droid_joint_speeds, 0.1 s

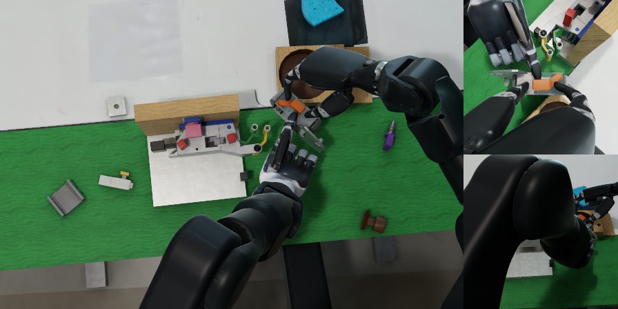R joints -70 -37 54 37 12 -15 47, 521 -101 148, -35 37 -86, 71 70 0, 33, tips 6 93 173, 8 145 187, -6 94 121, -25 98 124, -43 98 120. L joints -119 -7 -141 4 92 -17 -5, 503 -90 110, 96 -29 -1, 0 3 -100, 53, tips 4 106 165, 5 181 167, 14 113 108, 34 116 106, 51 119 104. Camera 306 23 1218, 13 -1 -99, -5 -100 0

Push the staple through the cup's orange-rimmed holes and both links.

[0.01, 0.00, 0.00, -0.04, -0.01, 0.02, -0.01, 0.64, 0.000, 0.000, 0.000, 0.000, 0.000, 0.000, 0.000, 0.000, 0.000, 0.000, 0.000, 0.000, 0.000, 0.000, 0.000, 0.00, 0.00, 0.00, 0.00, 0.00, 0.00, 0.00, 0.93, 0.000, 0.000, 0.000, 0.000, 0.000, 0.000, 0.000, 0.000, 0.000, 0.000, 0.000, 0.000, 0.000, 0.000, 0.000]
